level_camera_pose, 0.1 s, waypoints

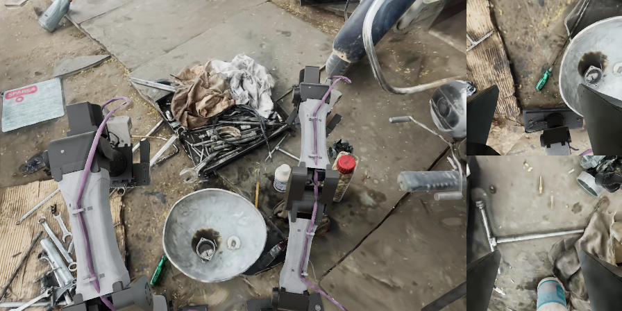R 226 727 587, 35 87 34, 72 -2 -69, 86. L -265 599 345, -3 89 46, 100 -1 7, 87. Camera 852, -2 82 57, 100 2 0
R556682397535587534572498431086 L434650336497589546600499507087

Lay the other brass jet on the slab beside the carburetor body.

R555676396536585538572500431087
